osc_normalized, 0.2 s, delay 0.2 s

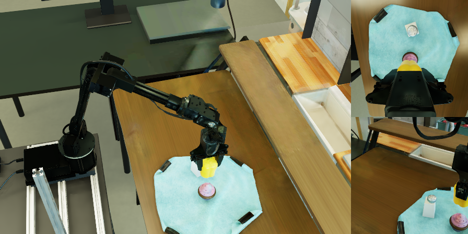R 325 -155 144, -2 0 -100, 100 3 -2, 42. Camera 76 -806 1030, 17 68 -72, 97 -24 0

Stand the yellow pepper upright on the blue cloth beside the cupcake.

[-0.011, -0.120, -0.051, 0.002, 0.003, -0.012, -0.12]
